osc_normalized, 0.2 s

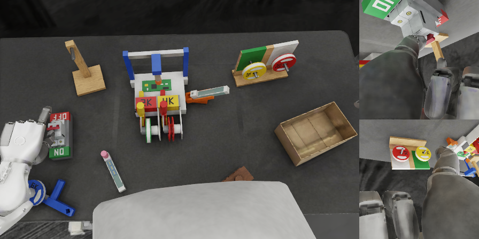R 456 -374 285, 24 20 -95, -94 29 -17, 96, tips -53 -41 201, -54 -153 198, -16 -72 106, 1 -77 95, 21 -84 84. L 444 370 96, 61 7 -79, 78 10 61, 36, tips -46 73 199, -45 120 199, -17 71 105, 1 78 96, 18 81 87. Camera 158 26 840, 37 0 -93, -1 -100 0

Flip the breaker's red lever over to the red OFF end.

[0.000, 0.000, 0.000, 0.000, 0.000, 0.000, -1.00, 0.000, 0.000, 0.000, 0.000, 0.000, 0.000, 0.000, 0.000, 0.000, 0.000, 0.000, 0.000, 0.000, 0.000, 0.000, 0.037, 0.007, 0.021, 0.000, 0.000, 0.000, 0.29, 0.000, 0.000, 0.000, 0.000, 0.000, 0.000, 0.000, 0.000, 0.000, 0.000, 0.000, 0.000, 0.000, 0.000, 0.000]
